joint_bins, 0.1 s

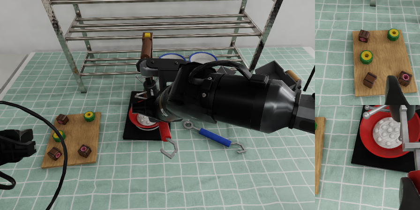R joints 57 100 -81 -30 49 66, 311 15 179, 56 16 -81, 11 -99 -12, 20. L joints -1 37 -32 0 35 -2, 228 293 214, 79 0 -61, 0 -100 0, 31. Camera 0 29 528, 69 -2 -72, -3 -100 -1

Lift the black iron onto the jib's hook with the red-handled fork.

126 127 129 132 127 130 0 128 128 128 128 128 128 79
